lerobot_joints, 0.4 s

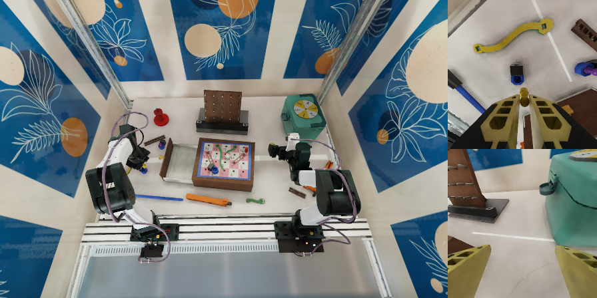R joints 0 88 22 41 -12 3, 380 -273 90, 88 20 -42, 16 -98 -13, 93. L joints 15 94 62 -50 -3 -40, 297 389 76, 12 8 -99, 83 -55 5, 13. Camera -146 7 973, 50 0 -87, -2 -100 -1
{"right_j1.pos": -0.2, "right_j2.pos": 87.7, "right_j3.pos": 22.4, "right_j4.pos": 40.5, "right_j5.pos": -12.2, "right_j6.pos": 3.0, "right_grip.pos": 100, "left_j1.pos": 15.1, "left_j2.pos": 93.6, "left_j3.pos": 62.0, "left_j4.pos": -50.0, "left_j5.pos": -2.6, "left_j6.pos": -40.4, "left_grip.pos": 14}

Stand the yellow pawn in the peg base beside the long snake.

{"right_j1.pos": -0.2, "right_j2.pos": 87.7, "right_j3.pos": 22.4, "right_j4.pos": 40.5, "right_j5.pos": -12.2, "right_j6.pos": 3.0, "right_grip.pos": 100, "left_j1.pos": 15.7, "left_j2.pos": 94.2, "left_j3.pos": 61.3, "left_j4.pos": -48.7, "left_j5.pos": -4.2, "left_j6.pos": -40.6, "left_grip.pos": 0}
